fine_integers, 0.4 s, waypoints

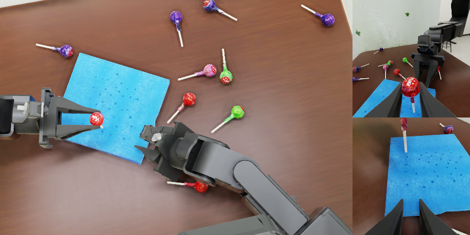R 317 61 30, 49 67 -56, 81 -58 1, 23. L 359 138 121, -22 -97 -7, -97 23 -8, 24. Camera 107 43 1055, 23 -5 -97, -22 -98 0
31705,6135,2998,-21848,-11266,-11635,2300,35932,13844,12081,10384,-14236,10715,2407

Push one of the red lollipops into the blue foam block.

31706,6133,2998,-21848,-11266,-11636,2378,36205,14256,10312,10462,-14275,10796,0
